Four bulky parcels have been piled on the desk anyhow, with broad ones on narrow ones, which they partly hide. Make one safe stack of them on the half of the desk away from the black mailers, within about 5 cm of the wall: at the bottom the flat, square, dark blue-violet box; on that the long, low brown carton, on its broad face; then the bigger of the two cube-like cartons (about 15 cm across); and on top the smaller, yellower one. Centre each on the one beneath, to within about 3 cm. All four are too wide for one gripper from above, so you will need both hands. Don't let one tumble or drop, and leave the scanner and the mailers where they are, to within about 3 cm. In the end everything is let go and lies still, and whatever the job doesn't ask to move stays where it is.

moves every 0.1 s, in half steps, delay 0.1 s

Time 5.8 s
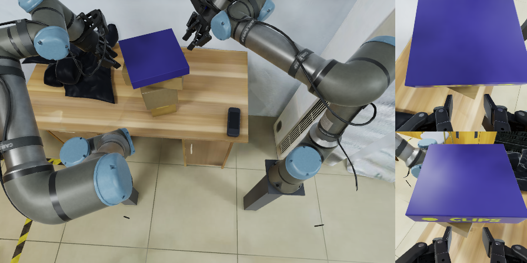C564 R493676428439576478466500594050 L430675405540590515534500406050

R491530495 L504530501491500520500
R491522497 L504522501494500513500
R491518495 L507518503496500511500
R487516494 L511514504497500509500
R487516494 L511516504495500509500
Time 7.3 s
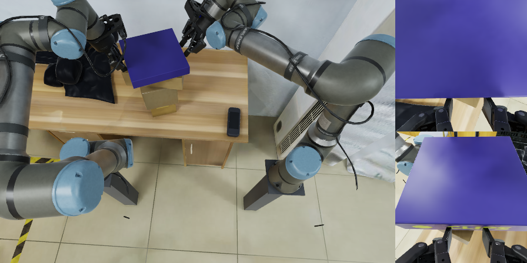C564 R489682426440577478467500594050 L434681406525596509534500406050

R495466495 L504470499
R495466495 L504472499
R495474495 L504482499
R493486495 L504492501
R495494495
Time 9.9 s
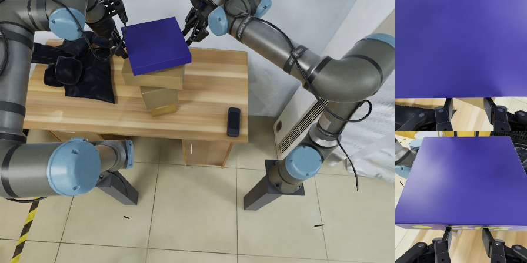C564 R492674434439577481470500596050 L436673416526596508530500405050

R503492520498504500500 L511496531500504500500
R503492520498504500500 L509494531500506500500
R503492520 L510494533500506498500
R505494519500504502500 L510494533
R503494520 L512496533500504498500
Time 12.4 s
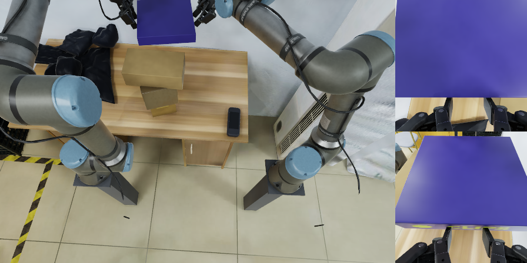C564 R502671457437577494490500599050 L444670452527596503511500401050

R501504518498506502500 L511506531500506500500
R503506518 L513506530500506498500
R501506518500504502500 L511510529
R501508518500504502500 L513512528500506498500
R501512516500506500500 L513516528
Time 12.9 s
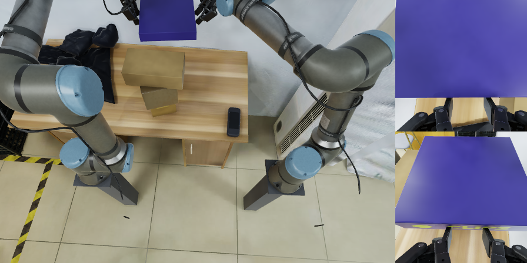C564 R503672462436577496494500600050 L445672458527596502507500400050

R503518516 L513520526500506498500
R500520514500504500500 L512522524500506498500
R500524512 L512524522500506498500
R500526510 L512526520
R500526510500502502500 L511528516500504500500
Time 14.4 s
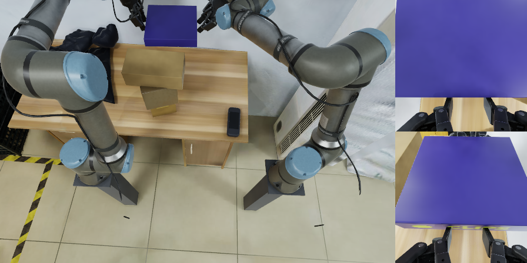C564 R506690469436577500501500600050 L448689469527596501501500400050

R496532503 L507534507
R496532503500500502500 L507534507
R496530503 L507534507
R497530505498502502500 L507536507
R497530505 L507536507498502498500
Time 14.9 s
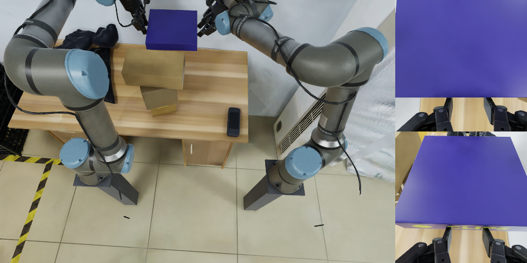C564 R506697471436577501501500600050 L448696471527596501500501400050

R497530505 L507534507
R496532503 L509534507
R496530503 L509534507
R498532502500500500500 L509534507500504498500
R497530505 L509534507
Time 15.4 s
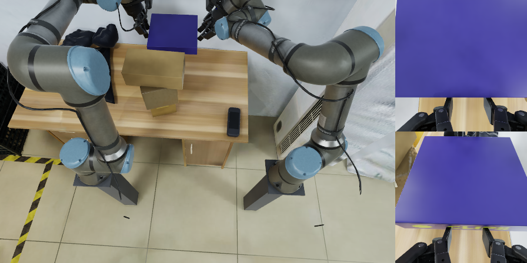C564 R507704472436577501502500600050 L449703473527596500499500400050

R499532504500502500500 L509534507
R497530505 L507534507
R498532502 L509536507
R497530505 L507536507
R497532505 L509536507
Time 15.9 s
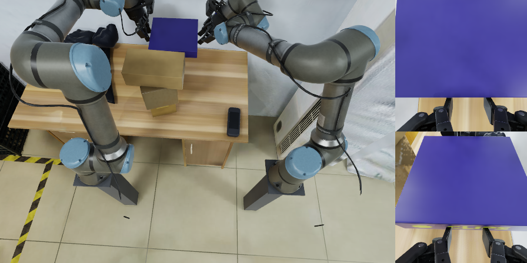C564 R507711473436577502503500600050 L449710475527596500498500400050

R497530505 L507534507498502498500
R498530502500502502500 L509534507
R498530502 L509534507
R497532505 L509534507500502500500
R497532505 L507534507
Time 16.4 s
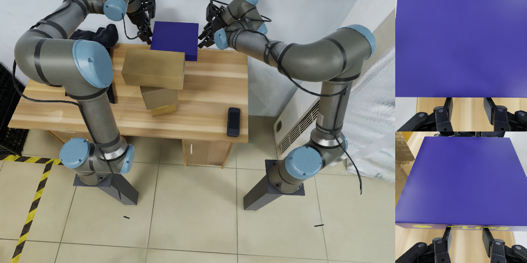C564 R508718475436577503505500600050 L450717477527596499497500400050

R497530505 L507534507
R496530503 L509536507
R497530505 L509536505500502498500
R496532503 L507536505
R497530505500500500500 L507534505
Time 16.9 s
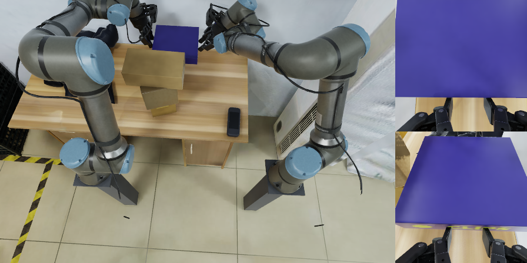C564 R508725476436577503505500600050 L450724479527596499496500400050

R496530503 L507534507500502498500
R499530504 L507534507
R498532502500502502500 L509534507
R499532504 L507534507498502500500
R496530503 L507536505
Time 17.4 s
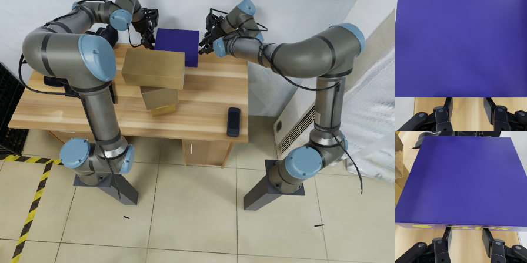C564 R509732478436577504506500600050 L451731481527596499495501400050

R497530505 L507536505
R497530505 L507534507
R497532505 L509534507500502498500
R497530505 L509536505
R496530503 L509534505
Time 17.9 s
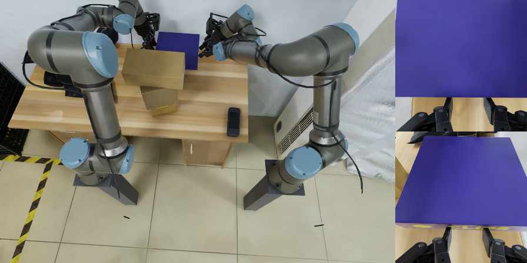C564 R509739479436577504507500600050 L451738483527596499495500400050

R496530503 L507534505
R496530503500502500500 L507534507500502498500
R499530504 L509536505
R499532504 L509536505
R497532505 L507536505498502500500
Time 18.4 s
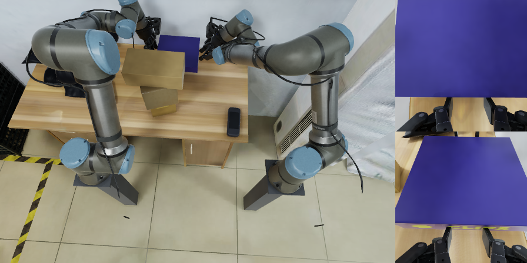C564 R510746481436577505508500600050 L452745485527596499494501400050

R497530505 L507534505
R496530503 L507534505
R496528503 L507534505
R496528503 L507536503
R496518501 L506524501
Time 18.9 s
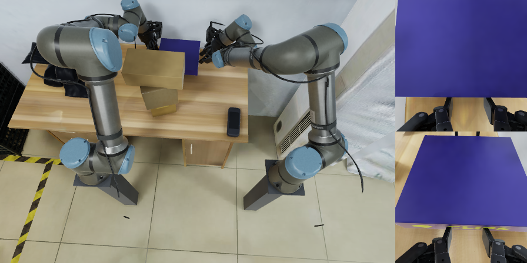C564 R510753482437577505508500600050 L452752486527596498493500400050

R496518501 L506522499
R496516501 L506522499
R496522501 L506526501
R496518501 L506524501
R494514501 L506520499500502498500
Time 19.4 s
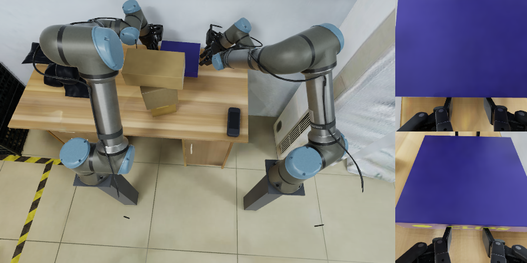C564 R510758483437577505508500600050 L453757487527596498493500400050

R494512499 L506518499
R494512499 L506516497
R494512499 L504518499
R496512499 L504516497
R496508499 L504514497
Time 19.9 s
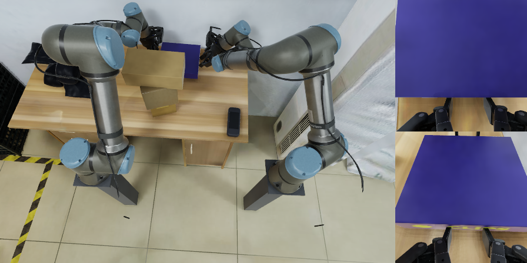C564 R510761483437577505508500600050 L453760488527596498493500400050

R496506499 L506512497
R495506497 L504512497
R493508497 L504512497
R493508497 L504512497
R493508497 L504512497
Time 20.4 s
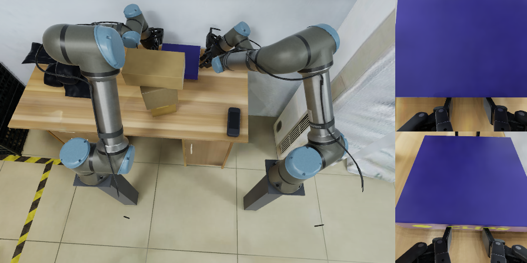C564 R511763483437577505508500600050 L453762488527596498493500400050

R495504497 L504510497
R495504497 L504510497
R495504497 L504510497
R495506497 L503510495
R495506497 L503508495
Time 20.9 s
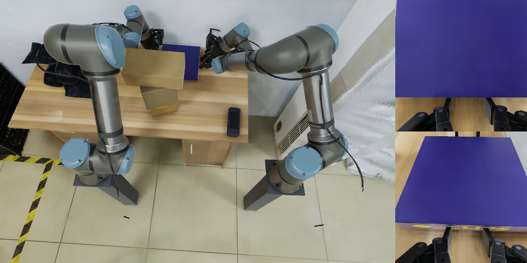C564 R510764483436577505508500600050 L453763488527596498493500400050

R497504496 L501506496
R498502498 L500504498
R500502498 L498504498
R502504498 L496504499
R504504497 L496506499
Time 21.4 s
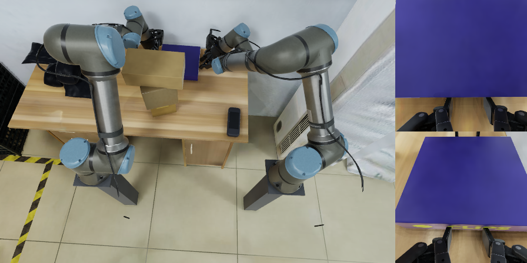C564 R511764483436577505508500600051 L453764488528596498492500400050

R504504497 L494506499
R504504499 L496506499
L496504499
L498504498
L498504498
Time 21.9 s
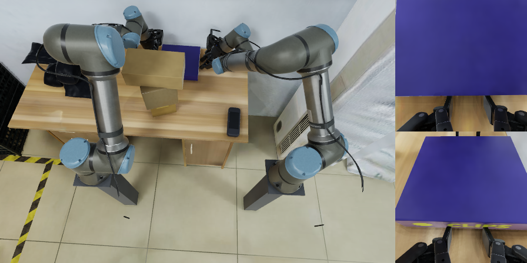C564 R511765483436577505507500600051 L452764488528596498492500400050

L498504498
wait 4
R508494499 L492496499
R518490499 L482492501
R520482499 L480482501
R516476499 L484474503
R512470500 L490470502
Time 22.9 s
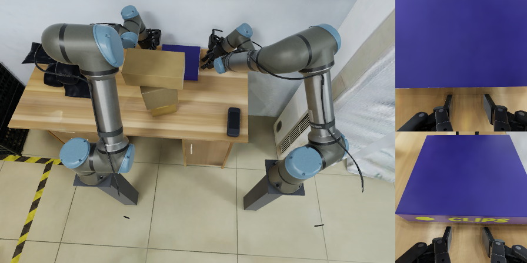C564 R514764483436577505507500600051 L449763487528596497492499400050

R512470500 L491468506
R510468500 L493468505
R508470501 L493468505
R508468501 L492468503
R508468501 L493468505
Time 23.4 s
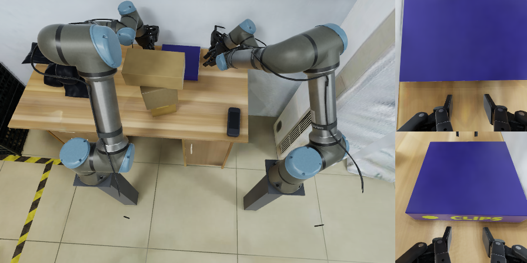C564 R516758483436577504507500600051 L447758487528596497492499400050

R508468501 L492468503
R508468501 L492468503
R506478501 L494476503
R502486500 L499486504
R500494500 L501494504
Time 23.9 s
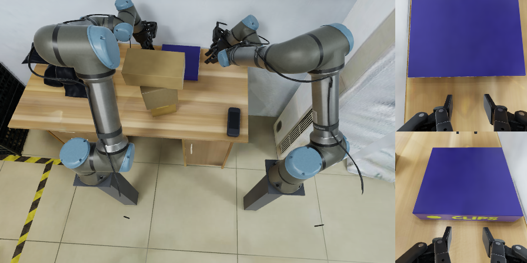C564 R518753482436577504507500600050 L446753488528596497492499400050

R498496500 L501494504
R498496500 L500494502
R498496500 L500496502
R498496500
hold
hold
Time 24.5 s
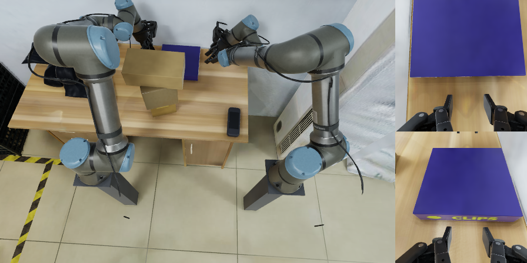C564 R518753482436577505507500600050 L446752488528596498492500400050

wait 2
L495492497
L479468485498502498500
L457434465495502495500
L437400442492504489500
L425374419491502485500
L420354398491504481500
L422346377492502479500
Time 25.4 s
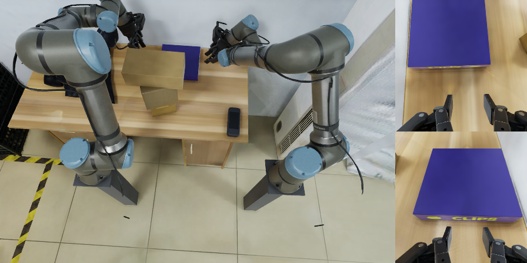C564 R518753482436577505507500600050 L435733477534594493490496401050

L433344359494502477500
L448348349498500476500
L465358344500500474500
L480370345502498473500
L495390355502498475500
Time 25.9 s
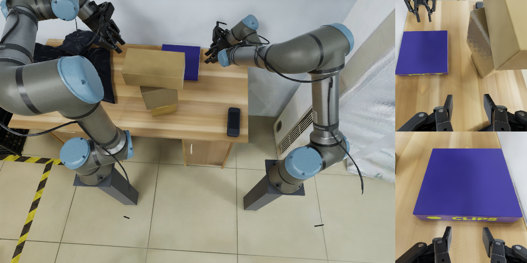C564 R518753482436577505507500600050 L422698445551585490488495401050

L509410373505496479500
L516430394505496483500
L517450422504496487500
L512472451503498491500
L505490479
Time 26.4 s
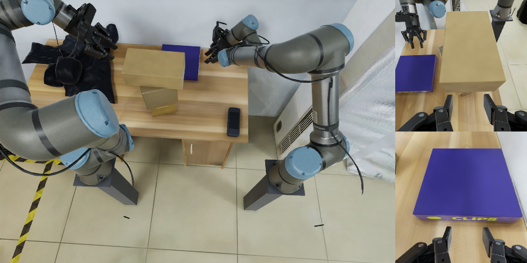C564 R518753482436577505507500600050 L424680420563577494491500400050

L501500494
hold
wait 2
R494484491
R474440466
R450384423
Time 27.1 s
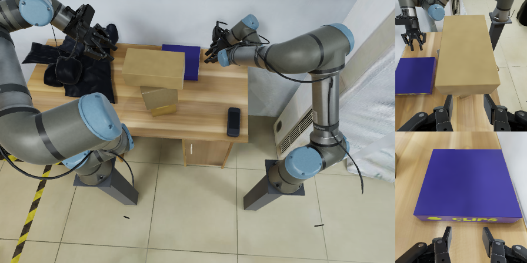C564 R517751482436577505507500600050 L425680418564577494491500400050

R435338381
R438314348500502498500
R448312328
R467326321
R486356334500502502500
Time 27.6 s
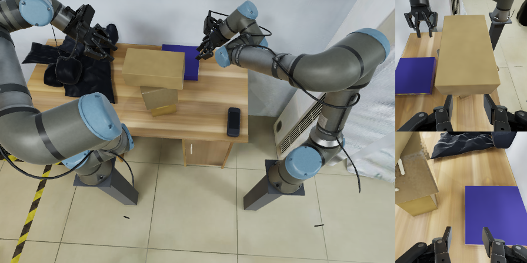C564 R504714452437577505508500600050 L425680418564577494491500400050

R499392364
R503436412
R503474459
R502498489
R500504500
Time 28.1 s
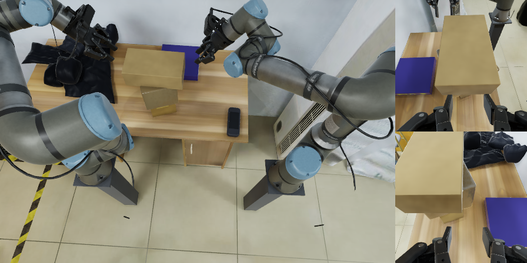C564 R504694429436577506509500600050 L425680418564577494491500400050

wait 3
R486470464
R468412396
R465386366
R483424410
R497476472
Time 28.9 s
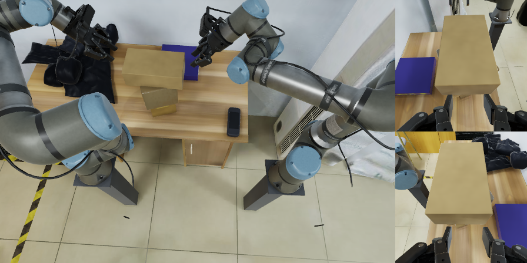C564 R499681413436577506509500600050 L425680418564577494491500400050

hold
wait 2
R498510500 L502510500
R494522499 L506522499
R492532499 L508530501
R490532500 L510528500
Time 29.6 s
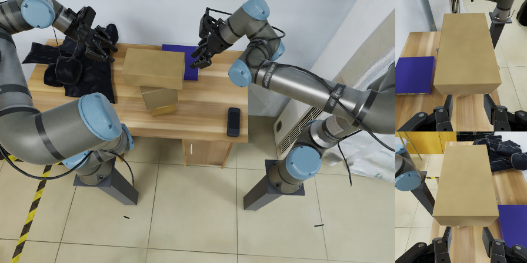C564 R498682412436577506509500600050 L425682418564577494491500400050

R492532499 L510528500
R492532499 L510528498
R492534499 L510530498
R490532500 L510528498
R489532498500502500500 L510528500
